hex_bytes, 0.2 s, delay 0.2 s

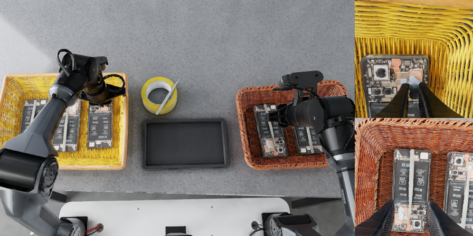R 286 712 281, -2 94 35, 99 -1 10, 34. L -205 811 357, 0 100 6, 100 -1 7, 11. Camera 861, 1 94 35, 100 -1 0

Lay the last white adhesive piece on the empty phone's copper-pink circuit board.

800800800800800800A757F87FB8018057FF800F26
